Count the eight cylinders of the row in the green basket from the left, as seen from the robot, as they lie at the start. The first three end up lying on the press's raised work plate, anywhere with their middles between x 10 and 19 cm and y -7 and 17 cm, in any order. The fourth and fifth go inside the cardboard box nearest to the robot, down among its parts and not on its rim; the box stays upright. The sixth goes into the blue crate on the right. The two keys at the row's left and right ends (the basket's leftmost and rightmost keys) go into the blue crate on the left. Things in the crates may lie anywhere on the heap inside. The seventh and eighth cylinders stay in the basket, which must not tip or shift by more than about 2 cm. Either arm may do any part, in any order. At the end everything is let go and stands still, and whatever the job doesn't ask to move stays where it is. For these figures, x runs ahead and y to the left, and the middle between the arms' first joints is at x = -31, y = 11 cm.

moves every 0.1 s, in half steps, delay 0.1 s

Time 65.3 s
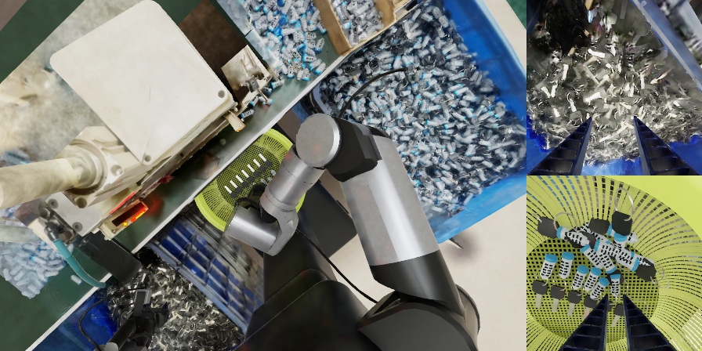C600 R491717199500600501456500410021e529616245 L407729098500600493600500496054e414599080

R498508499
R500506497
R500506497
R500508497
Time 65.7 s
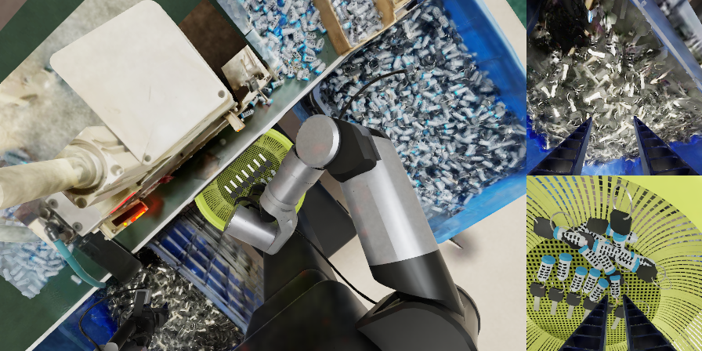C600 R491718199500600500455500411021e530617245 L407729098500600493600500496054e414599080

R500508497e509512495
R501508498e511514496
R498508499
R499506502
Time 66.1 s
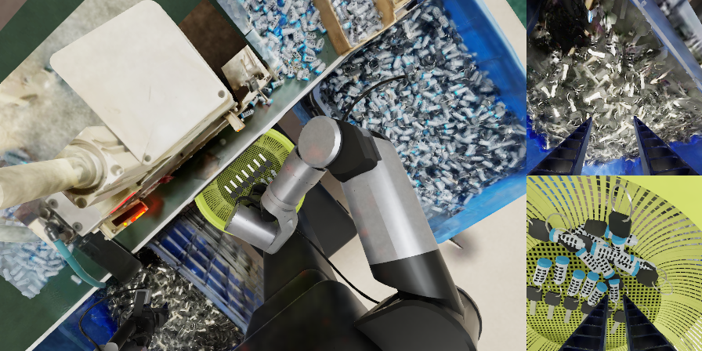C600 R491720199500600500455500411021e531618244 L407729098500600493600500496054e414599080

R498502499500500500479
R500500497500498500479
R500500497500498500489
R498500499500500500489
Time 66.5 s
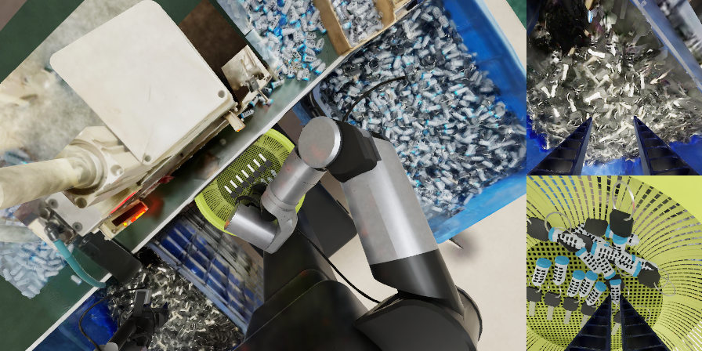C600 R491721199500600500455500411012e531618244 L407729098500600493600500496054e414599080

R498500499500500500489
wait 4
R500472500
R499446502
R487416513
R483400522
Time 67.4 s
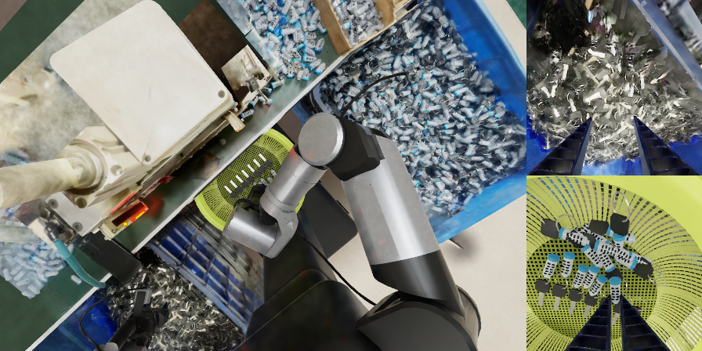C600 R491713199501600500455501411012e530615246 L407729098500600493600500496054e414599080

R470404535506502515490
R469418540514504528490e504434528
R471420548515506527490e504428528
R467414556514504524490
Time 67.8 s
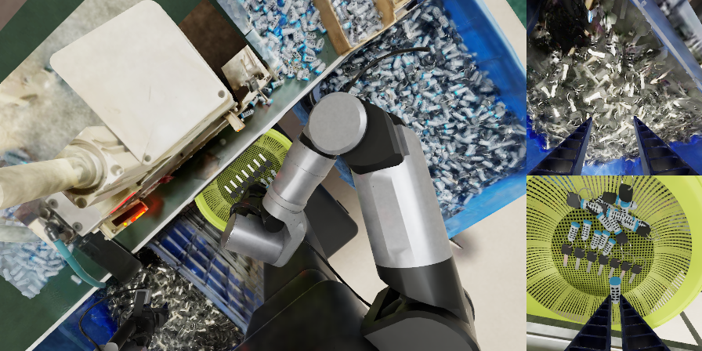C600 R485693208487599508452501412012e532601252 L407729098500600493600500496054e414599080

R460412562516506525490
R460412558515506527490
R462410559513506525490e519422515
R462412559513504525490e519416512
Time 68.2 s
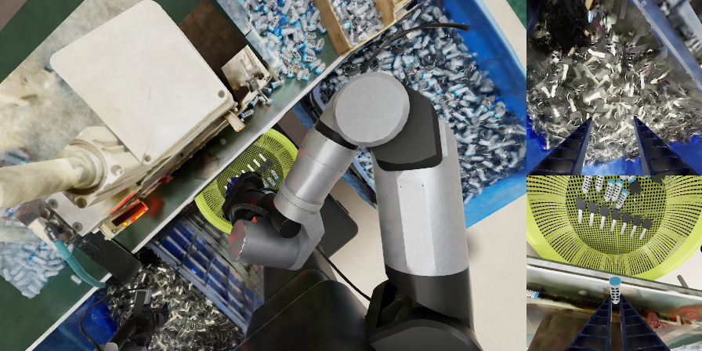C600 R477675221470594519447501415012e536589256 L407729098500600493600500496054e414599080

R461412561516504525490
R464414560514506524490
R458416558515504527490
R454422556515504527490
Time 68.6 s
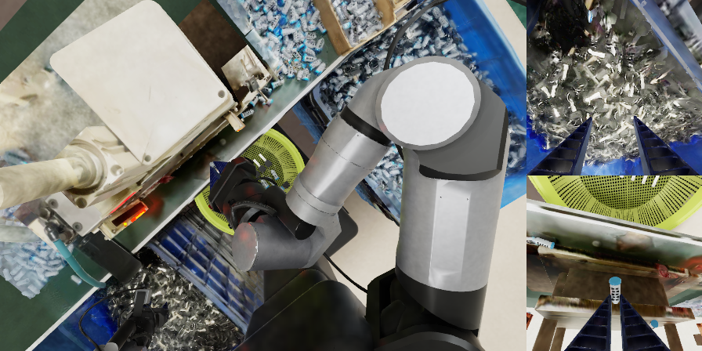C600 R469658234455584531444501417012e541577258 L407729098500600493600500496054e414599080

R466454537509502517490e507466498
R474476523507500510490e495474496
R481490521507500508490
R480490520505502506490
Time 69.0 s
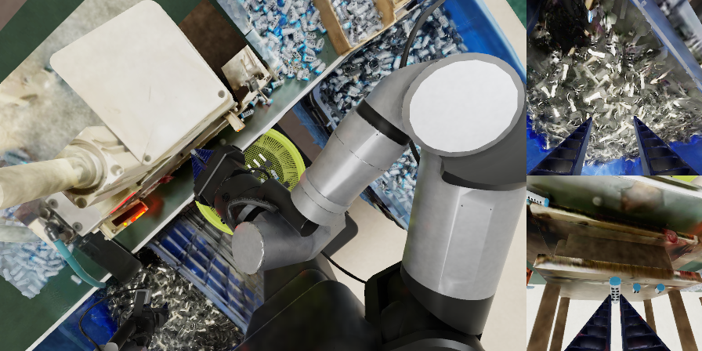C600 R463651239447577535444500417012e543572258 L407729098500600493600500496054e414599080

R481492518505502506490
R479490517504500508490
R482492517504500508490e498492499
R484504518504500505490e493500500
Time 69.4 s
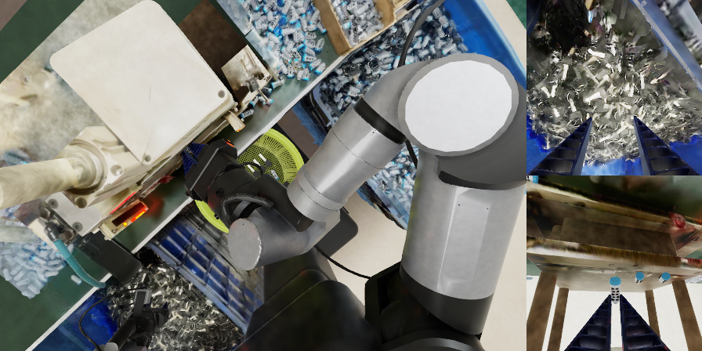C600 R459649242443573538444500417012e542573258 L407729098500600493600500496054e414599080

R482512517505500504490
R485520513504500505490
R485522513504500505490
R490520513
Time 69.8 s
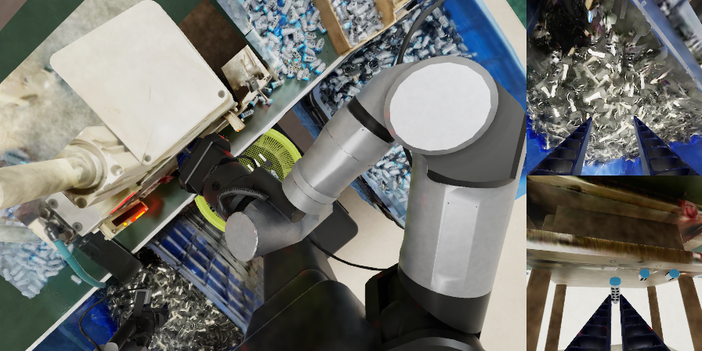C600 R454651246440568541444500417012e541575258 L407729098500600493600500496054e414599080

R496510505500500500514
R499502502500500500508
R501502498500500500505
hold
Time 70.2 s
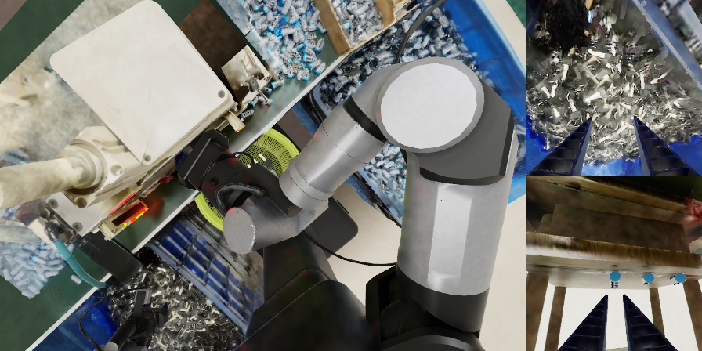C600 R454652247440568541444500417020e540576258 L407729098500600493600500496054e414599080

hold
hold
hold
R518484486497500498500
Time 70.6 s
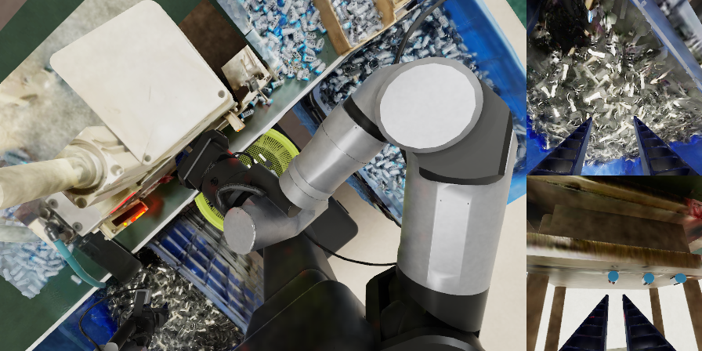C600 R454652247440568541444500417020e541575258 L407729098500600493600500496054e414599080

R534468473495500494500
R534454468493490487523
R533456467489482479523
R534450468487480477513
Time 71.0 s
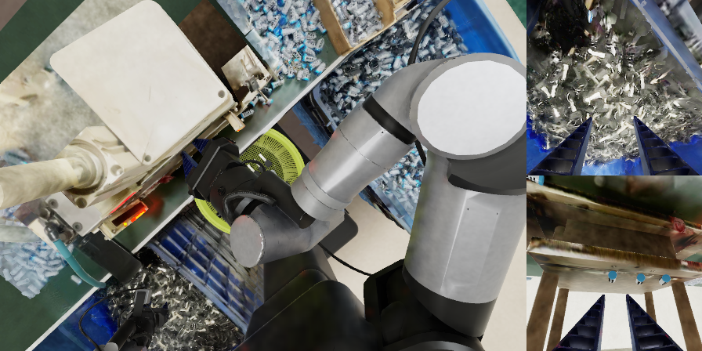C600 R461648241446576535447501415035e545568257 L407729098500600493600500496054e414599080

R535446464487478480500
R532450469491482483500
R526456472491484483500
R510472487495492494500
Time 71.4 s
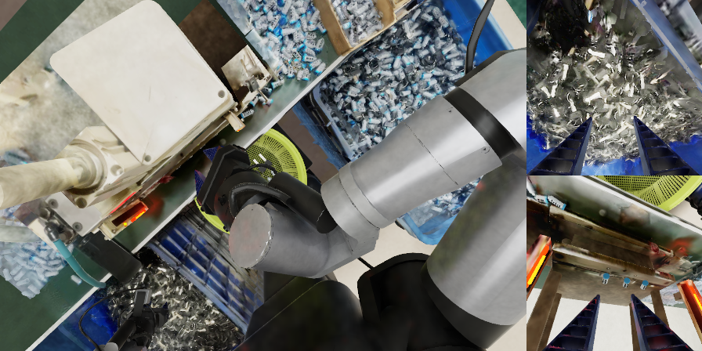C600 R470640234456588520460501408042e555556254 L407729098500600493600500496054e414599080

R495484504
hold
hold
hold
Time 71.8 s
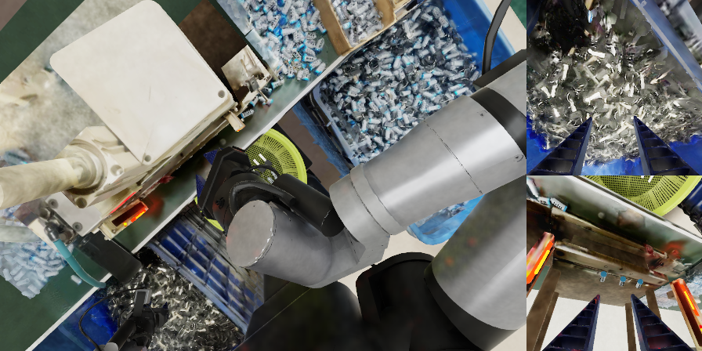C600 R470637233457588518462500408042e557554253 L407729098500600493600500496054e414599080

R504510498501496496500e496506502
R513542493505486486500e480522510
R527582485508474476500e463544519
R542612472507464468500e453568522
R552624459505460464500e451586521
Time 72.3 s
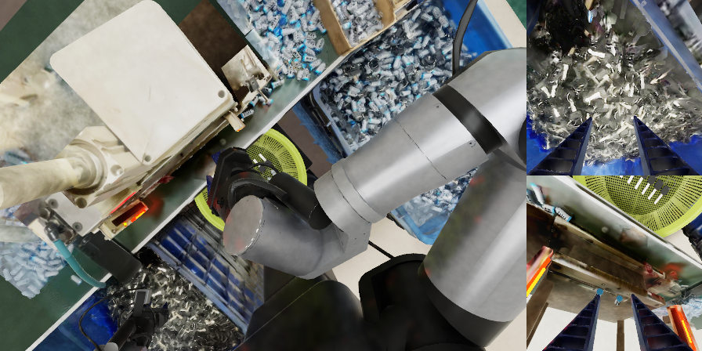C600 R474649231465592517476508403042e552561255 L407729098500600493600500496054e414599080

R554622446503458467500e455598516
R552608439499460472500e465596509
R544584446497466478500e478582503
R527550465497480488500e490552500
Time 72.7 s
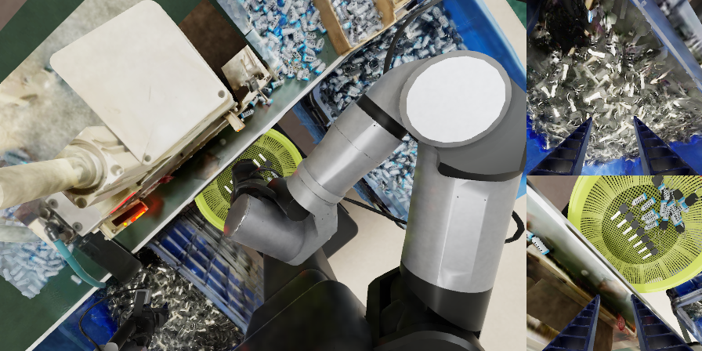C600 R485672220483598511508512401042e544578258 L407729098500600493600500496054e414599080

R510520487500494497500e496522499
R500502497
hold
hold
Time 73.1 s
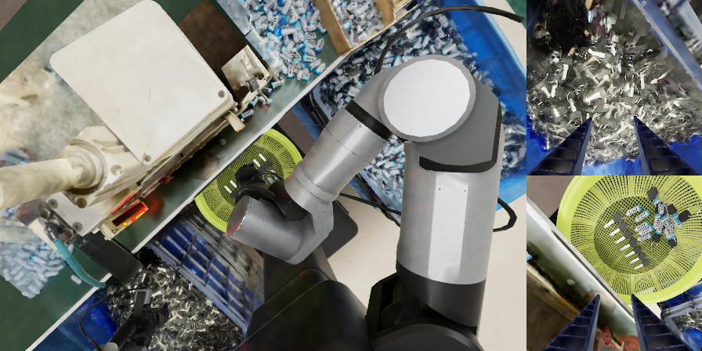C600 R487676218485598510514512402042e543584258 L407729098500600493600500496054e414599080

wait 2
R501516496498496496500e494510498
R503560482495486491500e479536494
R510610467492476484500e465568486
R524644456493468480500e457590477
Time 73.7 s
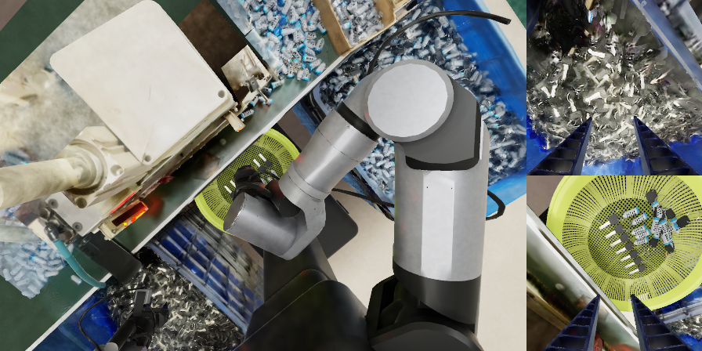C600 R487684215488599506522509403042e540588257 L407729098500600493600500496054e414599080

R536650450493464482500e460594469
R541630453494466485500e472580468
R532584469496478489500e483552477
R513536490499492494500e493524490
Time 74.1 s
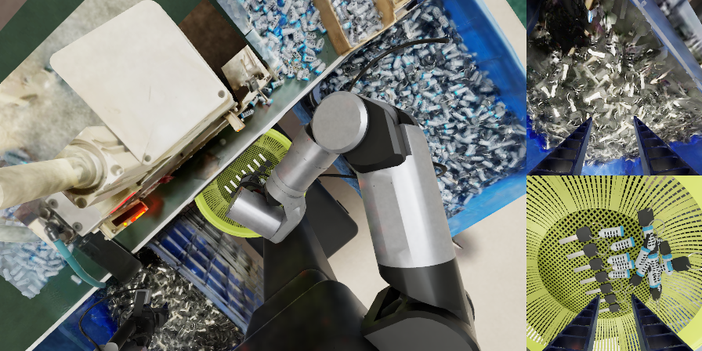C600 R494711205499600500546501411042e533604252 L407729098500600493600500496054e414599080

R502508501
hold
hold
hold
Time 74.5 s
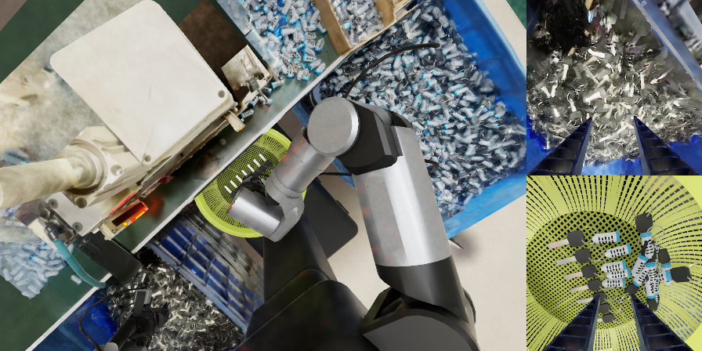C600 R495713204501600500548500412042e532607251 L407729098500600493600500496054e414599080

R499504502
R500508503
R502510501
R502510501499498502500e521522496
R503508500e524522496
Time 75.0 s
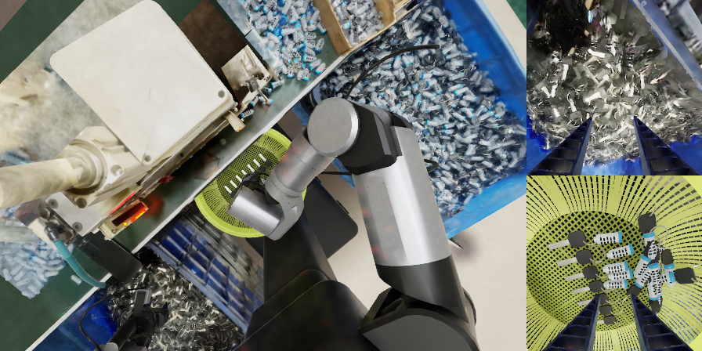C600 R495715204500600500548500412042e533608251 L407729098500600493600500496054e414599080

R502506504
R498508503
R499510504502498501500
R500510500
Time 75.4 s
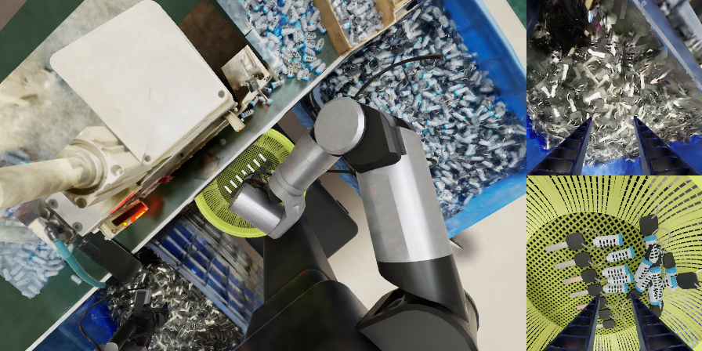C600 R495716205500600500549500413042e536611250 L407729098500600493600500496054e414599080

R503506500e512516494
R503508500e514518495
R500508500
R499508502
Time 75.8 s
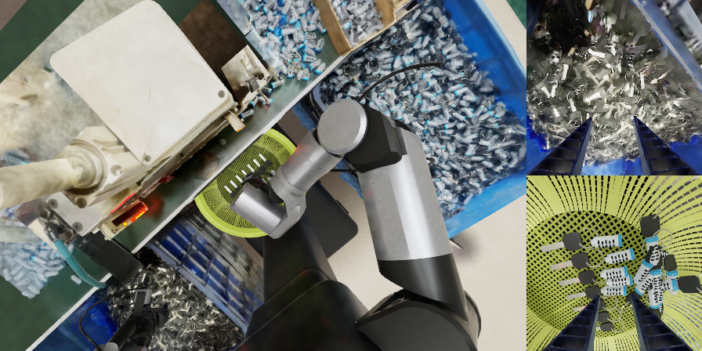C600 R495718205500600500549500413042e537613249 L407729098500600493600500496054e414599080

R499508502
R500508500
R500508500
R500504497500500500460
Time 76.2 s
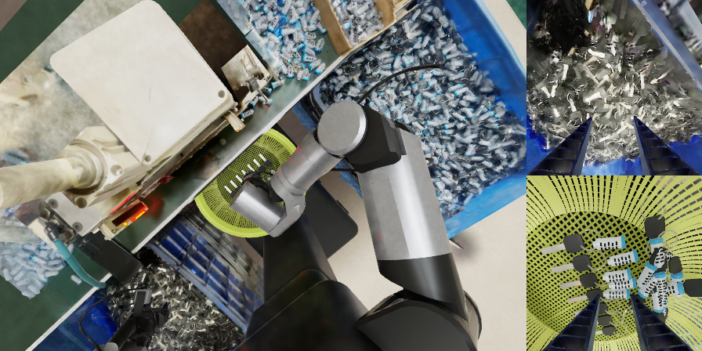C600 R495719205500600500549501413042e537614249 L407729098500600493600500496054e414599080

R500502500500500500460
R501502498500500500469
R502502501500500500470
R503500500498500499470
hold
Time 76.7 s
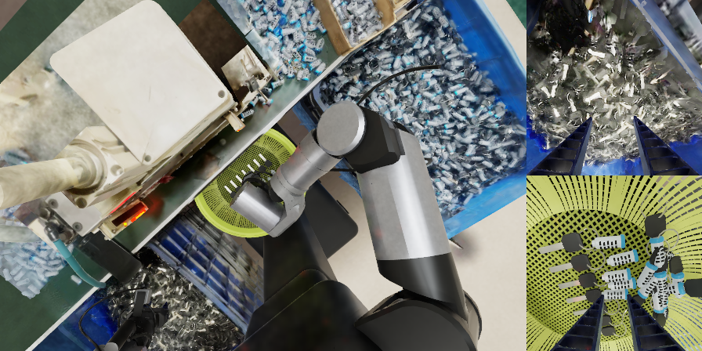C600 R495720205500600500549500413031e537614249 L407729098500600493600500496054e414599080

Re507506498
Re507506498
hold
hold
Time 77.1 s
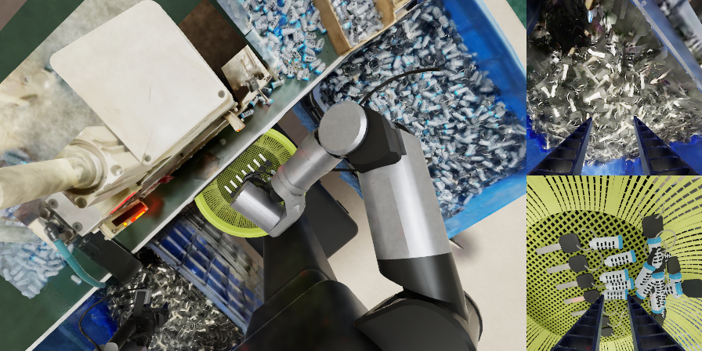C600 R495720204500600499549500413031e538614249 L407729098500600493600500496054e414599080

hold
R502472507
R504444511
R512434530502508504490
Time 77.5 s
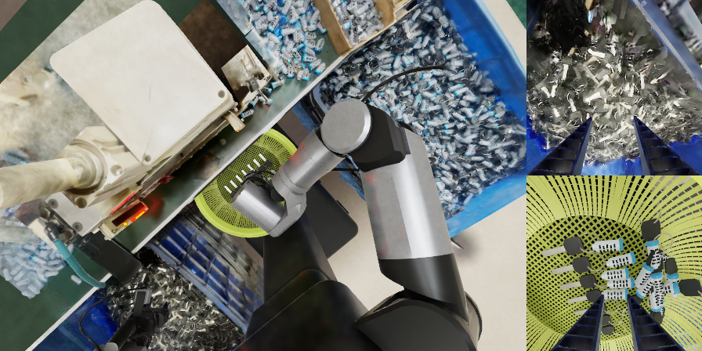C600 R496715206501600500549500413031e541611251 L407729098500600493600500496054e414599080

R524436544502516504490
R540438563502520504490
R541434572501522506490
R546436578501524506490
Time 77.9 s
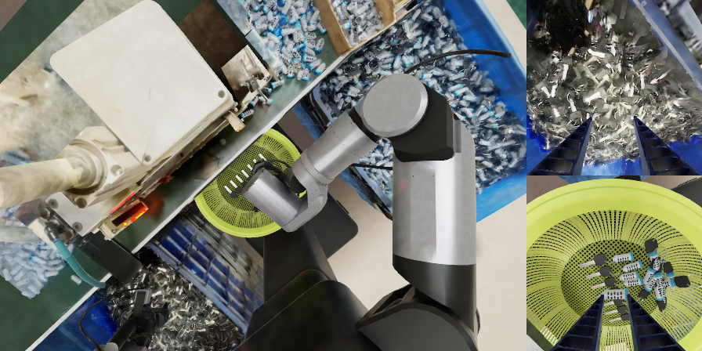C600 R502703217498600501538502407031e551600255 L407729098500600493600500496054e414599080

R541436577501522506490
R545436580502522504490
R543436579504522505490
R543436579502524507490
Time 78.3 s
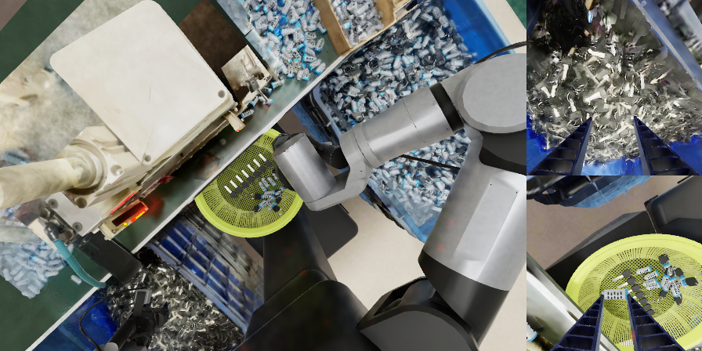C600 R512690234496600503521504402031e570583256 L407729098500600493600500496054e414599080

R545436580501524506490
R544436584504524505490
R542438586504524505490
R544436584504524505490
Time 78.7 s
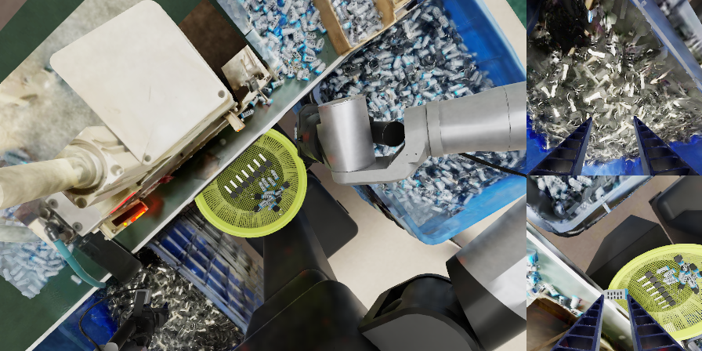C600 R523676252493600504502505400031e586567248 L407729098500600493600500496054e414599080

R544436587504524505490
R544436587504524505490
R544436590504524505490
R546436588504524505490
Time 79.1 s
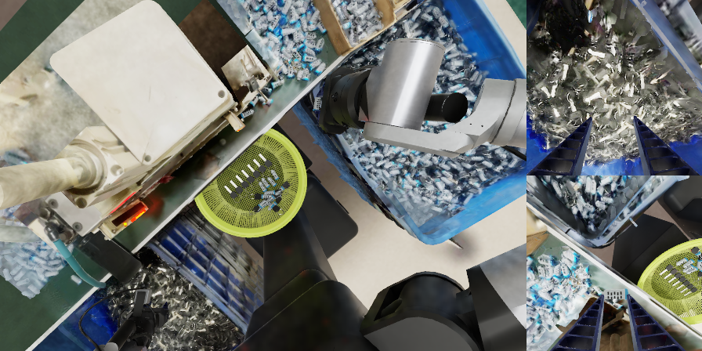C600 R533663269490599507484505401031e595559239 L407729098500600493600500496054e414599080

R548436588505526504490
R548438585505524504490
R545440583504524505490
R538450569502520504490
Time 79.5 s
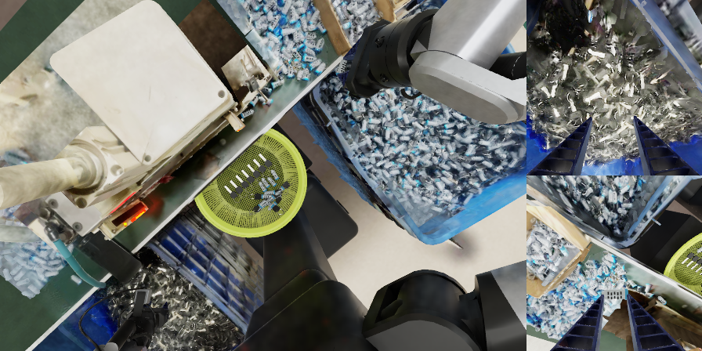C600 R542651285488599511467506406031e598556235 L407729098500600493600500496054e414599080

R528460555502514501490
R515480527502506501490
R501494508
hold
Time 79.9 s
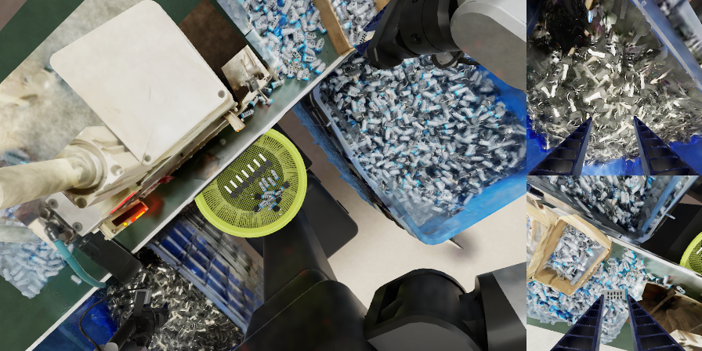C600 R546645293488598513461507408031e598556234 L407729098500600493600500496054e414599080

hold
hold
R499504504e496502505
R498514519e488508516
R498530536498498499490e477516530
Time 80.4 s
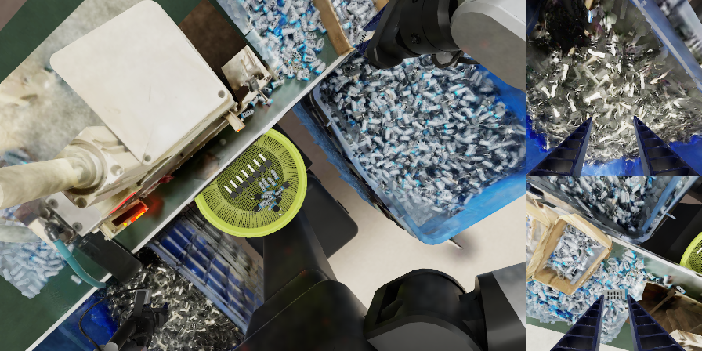C600 R546646293488598513461507408031e598556235 L407729098500600493600500496054e414599080

R501548551497498500490e468526541
R505564562499498502490e465536546
R515580562e463548545
R522592557e465560542
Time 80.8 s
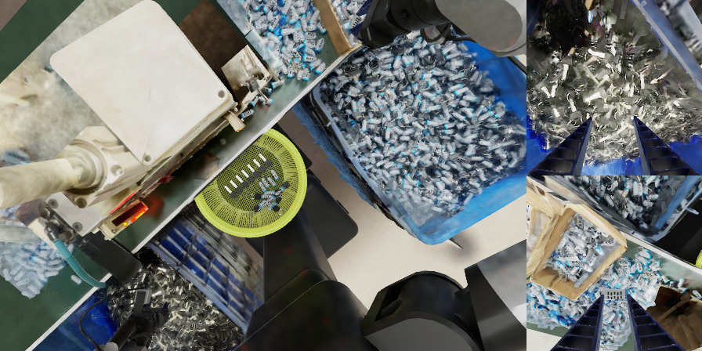C600 R546656304487598512464506407031e592562243 L407729098500600493600500496054e414599080

R529596550e470568535
R537594541500504500490e476568524
R540584531501506498490e482560517
R534568518501506498490e487548510
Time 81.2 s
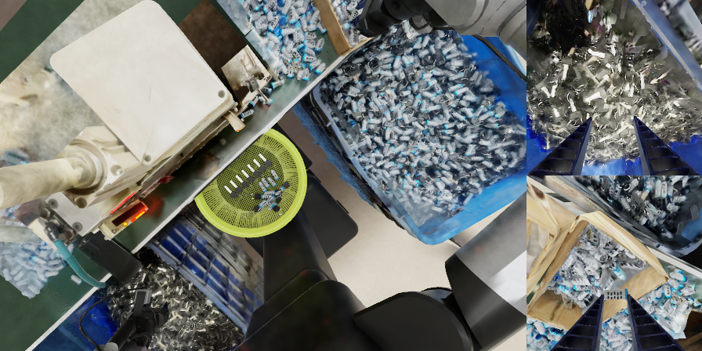C600 R551675313487598512463506407031e586574250 L407729098500600493600500496054e414599080

R523542510e494530505
R510516503e496514502
hold
hold
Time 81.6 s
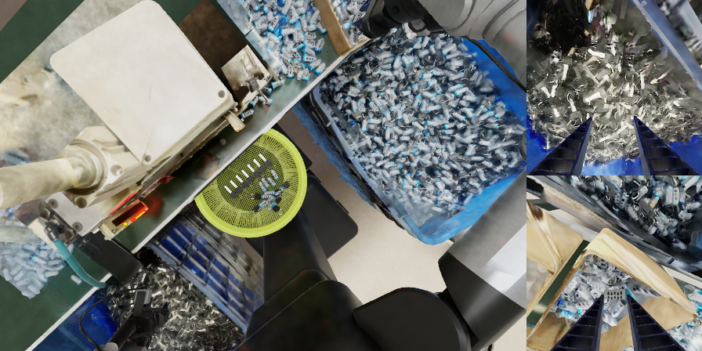C600 R555682315488599512461507408031e584580251 L407729098500600493600500496054e414599080

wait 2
R500502500500500500514
R500502500500500500508
R500502500500500500506
R498500499
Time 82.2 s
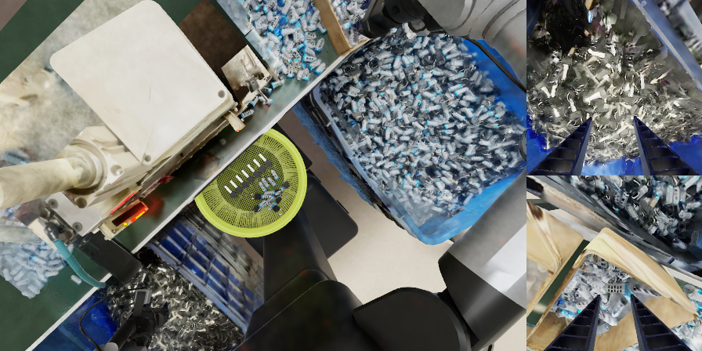C600 R555682315488598513461507408040e585580251 L407729098500600493600500496054e414599080

hold
hold
hold
R502472497
R503444492
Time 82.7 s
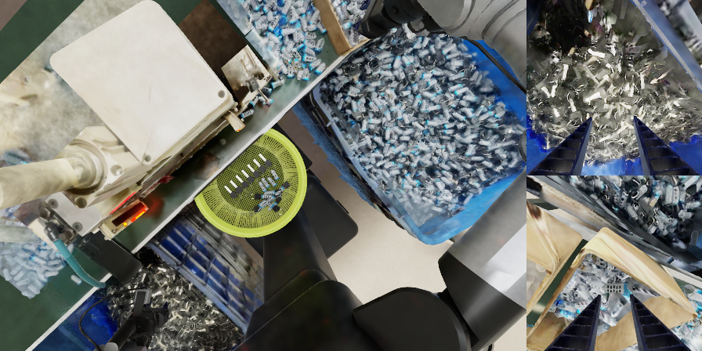C600 R555681314488599512461507408039e586577249 L407729098500600493600500496054e414599080

R502418474
R494408452
R488414427
R482426413
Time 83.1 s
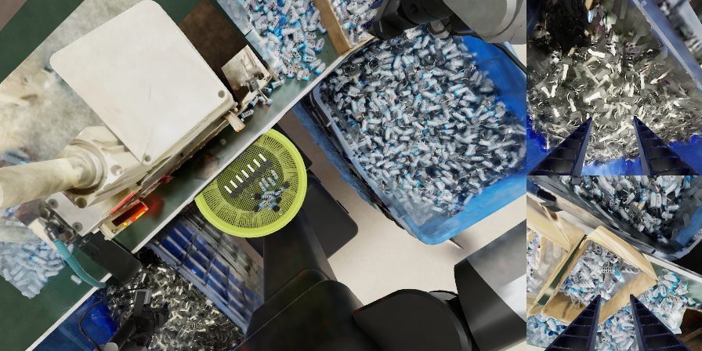C600 R555663306488598513460507409039e592564243 L407729098500600493600500496054e414599080

R482440415
R483446427
R490470457
R495490486
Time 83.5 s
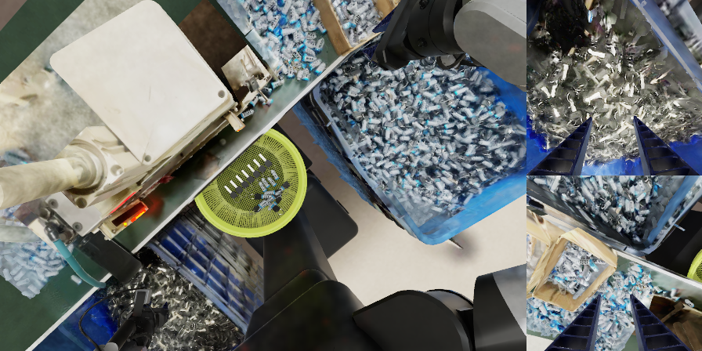C600 R553653292488599513461507408039e597553235 L407729098500600493600500496054e414599080

hold
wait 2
R493512487497496498500e498506506
R471542455488488493500e491524521
R444580409477476490500e483546542
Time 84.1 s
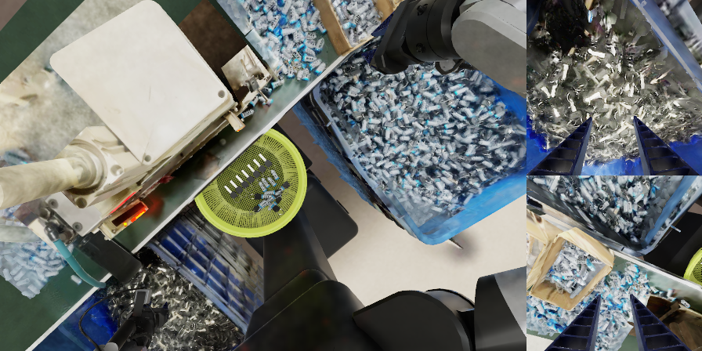C600 R552655291490599511463506407039e596554235 L407729098500600493600500496054e414599080

R424604369470462487500e470564555
R418608344471452482500e454576563
R415598336478444483500e438582564
R418580338485440483500e425582558
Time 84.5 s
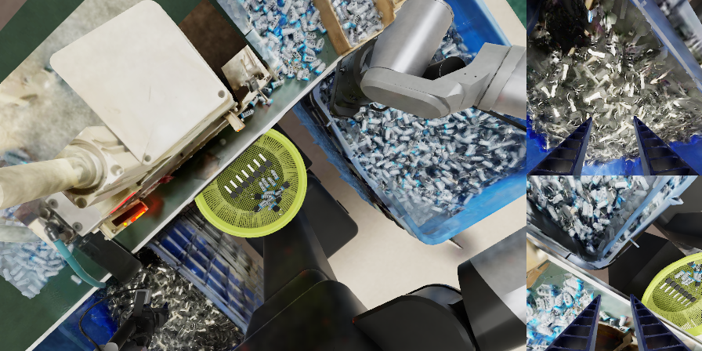C600 R537675265501600492490492401039e588567246 L407729098500600493600500496054e414599080

R425560354494438488500e413576551
R430542375500442493500e411566537
R441526396504450498500e416554527
R453514423504462501500e435538516
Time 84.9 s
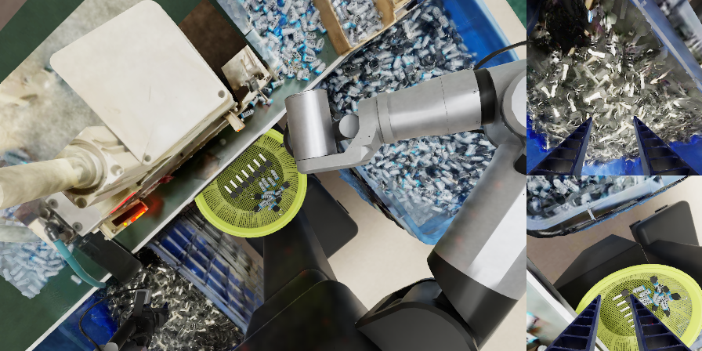C600 R521687238512599492530489405039e573581256 L407729098500600493600500496054e414599080

R475506453503478502500e461520508
R492502481502490501500e485506503
R502502494
hold
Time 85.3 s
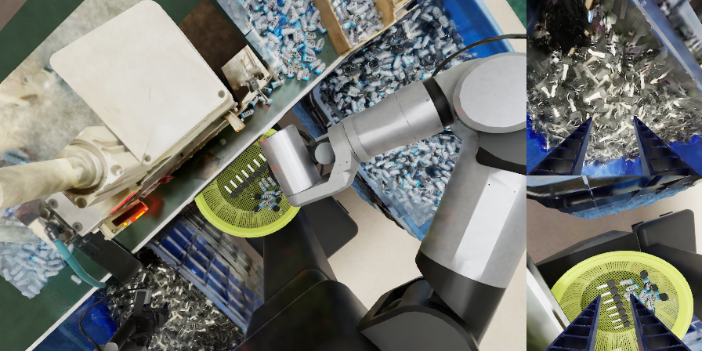C600 R516688229511599496543492410039e564587257 L407729098500600493600500496054e414599080

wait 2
R496514495500496500500e489512501
R479546479502490501500e466540502
R460582454502482507500e440572496
R450604424501474511500e425592485
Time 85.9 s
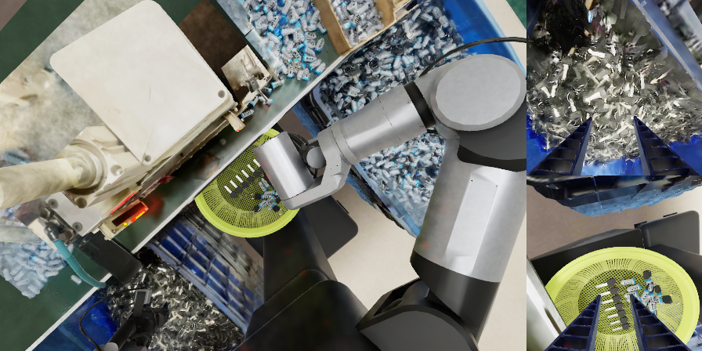C600 R512694227509600499549494413039e559591257 L407729098500600493600500496054e414599080

R451604407500472510500e424596474
R456584406499474512500e433584469
R472552435498484509500e460552477
R494522472e486522489
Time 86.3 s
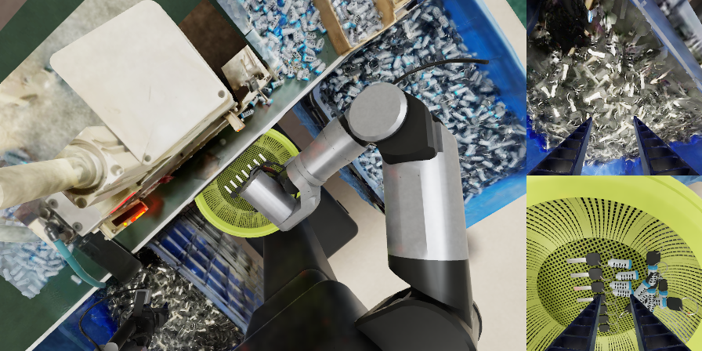C600 R501713208500600500565500424039e546608253 L407729098500600493600500496054e414599080

R500506497
hold
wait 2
R502504501
R503508502500502500500
